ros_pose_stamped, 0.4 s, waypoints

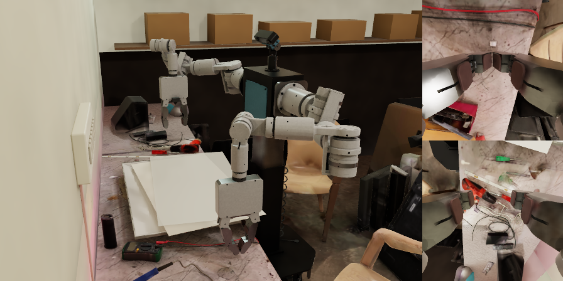R 360 -440 186, 1 2 -100, 100 -2 1, 101. L 454 590 36, -1 0 -100, -99 14 0, 15. Base. Camera 983 1630 876, -36 -87 -34, -93 38 0
right_pose: {position: {x: 0.3599, y: -0.4397, z: 0.1860}, orientation: {x: -0.713, y: -0.701, z: -0.009, w: 0.004}}
right_gripper: {position: 0.1009}
left_pose: {position: {x: 0.4541, y: 0.5899, z: 0.0359}, orientation: {x: 0.654, y: -0.756, z: -0.001, w: 0.003}}
left_gripper: {position: 0.0151}
base: {forward: 0.0000, left: 0.0000, turn_left: 0.000}

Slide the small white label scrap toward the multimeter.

right_pose: {position: {x: 0.3597, y: -0.4399, z: 0.1859}, orientation: {x: -0.713, y: -0.701, z: -0.009, w: 0.004}}
right_gripper: {position: 0.1010}
left_pose: {position: {x: 0.4532, y: 0.5891, z: 0.0289}, orientation: {x: 0.655, y: -0.755, z: -0.001, w: 0.004}}
left_gripper: {position: 0.0152}
